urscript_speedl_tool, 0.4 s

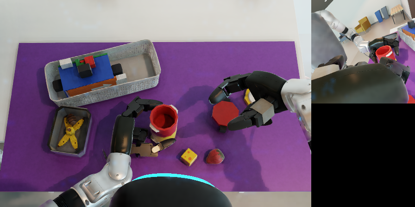R 113 695 262, -93 5 -37, -30 50 81, 71, tips -33 40 137, -36 122 128, -56 41 57. L 7 783 271, 94 14 31, -31 4 95, 68, tips 9 43 133, 8 123 137, 44 42 57. Camera 855, -1 93 37, 100 1 0

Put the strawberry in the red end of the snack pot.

speedl(in_tool([-0.071, 0.008, 0.005, -0.15, -0.81, -0.35]), a=5) # right
rq_move(67) # right
set_thumb([0.000, 0.000, 0.000]) # right
set_index([0.000, 0.000, 0.000]) # right
set_middle([0.000, 0.000, 0.000]) # right
speedl(in_tool([-0.062, -0.001, -0.070, 0.00, 0.00, 0.00]), a=5) # left
rq_move(53) # left
set_thumb([0.000, 0.000, 0.000]) # left
set_index([0.000, 0.000, 0.000]) # left
set_middle([0.000, 0.000, 0.000]) # left
